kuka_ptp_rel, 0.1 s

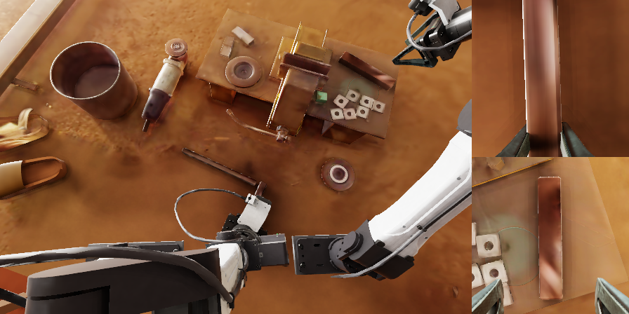R joints -29 135 130 -81 -25 -80, 446 -401 226, 27 34 -90, 78 -63 -1, 65. L joints -86 112 29 6 -20 -57, 77 -29 12, 36 -19 -91, -45 -89 1, 20. Camera 82 11 650, 27 -2 -96, -4 -100 1

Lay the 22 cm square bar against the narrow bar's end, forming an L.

R: GRIP(66.1)
L: PTP_REL {A1 0.20, A2 0.13, A3 -0.15, A4 0.20, A5 0.03, A6 0.14}
L: GRIP(0.0)
